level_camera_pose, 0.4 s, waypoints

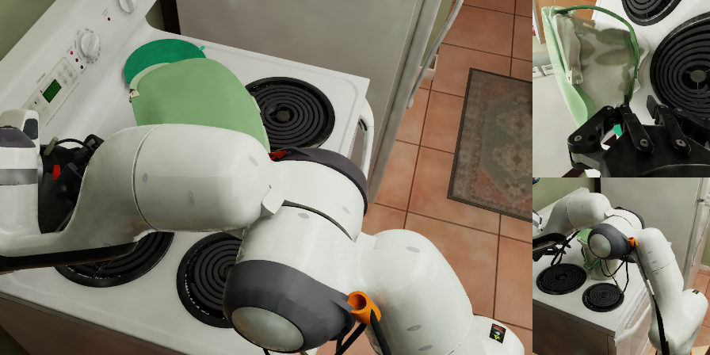R -251 758 565, 54 66 51, -62 73 -29, 35. Camera 911, 1 81 59, 100 -2 0
R437689391554566551438573471035

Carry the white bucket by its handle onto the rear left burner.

R447710399566546560455587483036
